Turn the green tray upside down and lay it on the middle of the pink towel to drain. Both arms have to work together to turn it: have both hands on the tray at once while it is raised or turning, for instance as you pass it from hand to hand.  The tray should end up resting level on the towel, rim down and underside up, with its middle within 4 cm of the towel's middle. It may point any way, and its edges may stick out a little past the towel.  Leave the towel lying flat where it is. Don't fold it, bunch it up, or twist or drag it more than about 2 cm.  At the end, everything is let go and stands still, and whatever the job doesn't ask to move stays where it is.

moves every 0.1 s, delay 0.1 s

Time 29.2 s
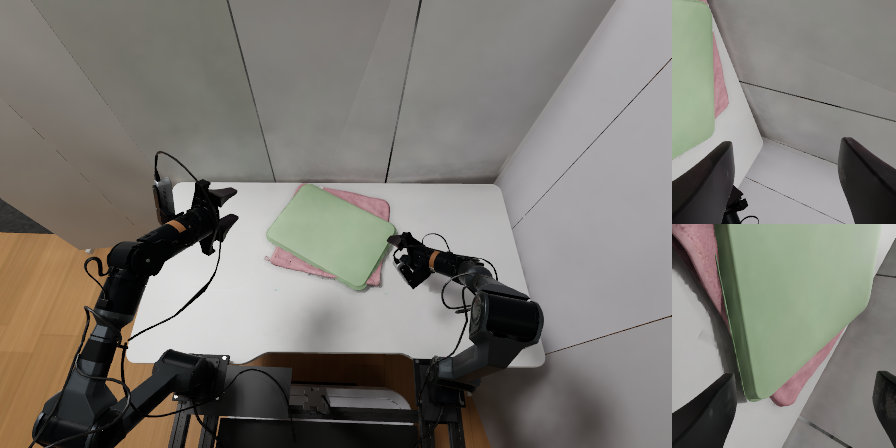C560 R541728360440561552448421532079 L444657352545546577513412545060

hold
hold
hold
hold
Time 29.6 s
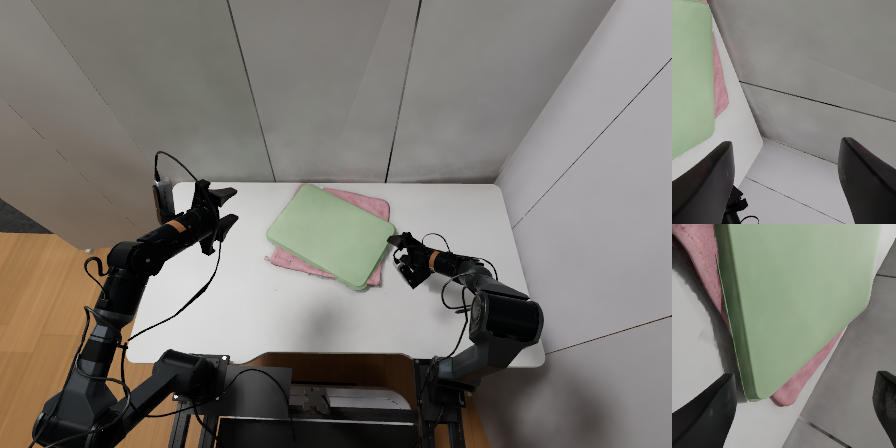C560 R541728360440561552448421532079 L444657352545546577513412545060

hold
hold
hold
hold
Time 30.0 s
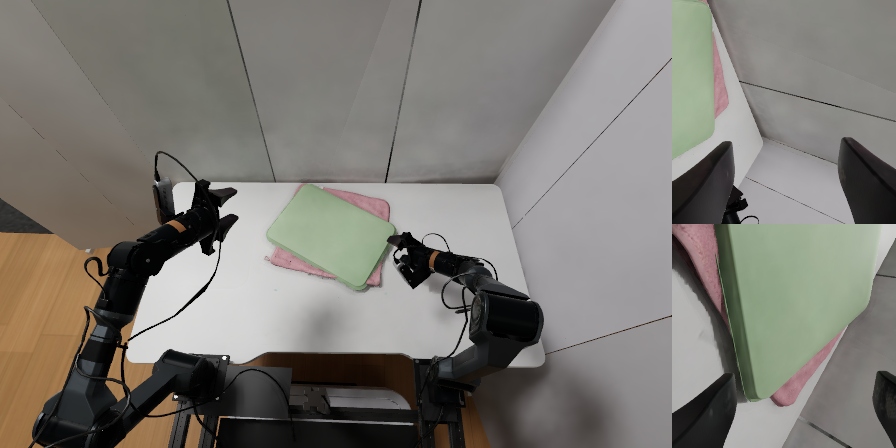C560 R541728360440561552448421532079 L444657352545546577513412545060

hold
hold
hold
hold
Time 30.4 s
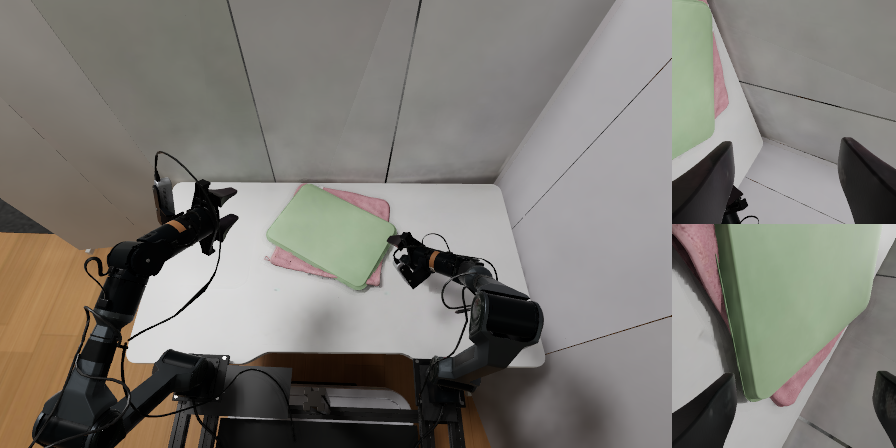C560 R541728360440561552448421532079 L444657352545546577513412545060

done
